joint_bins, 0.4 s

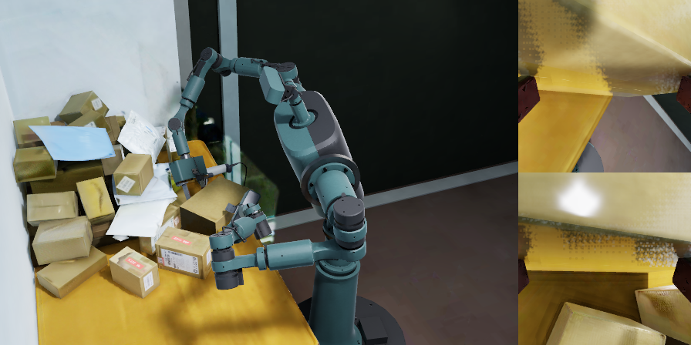R joints 10 45 144 84 -38 42 -143, 524 -258 96, -21 60 -77, 64 68 35, 86. L joints -15 95 32 -107 -18 32 -127, 388 -129 95, 8 -75 -66, -54 -59 60, 86. Base. Head 0 72. Camera 543 1434 1350, -12 -82 -56, -99 14 0

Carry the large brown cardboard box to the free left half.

130 127 127 131 127 127 130 255 126 129 127 127 126 128 127 255 128 128 128 128 128
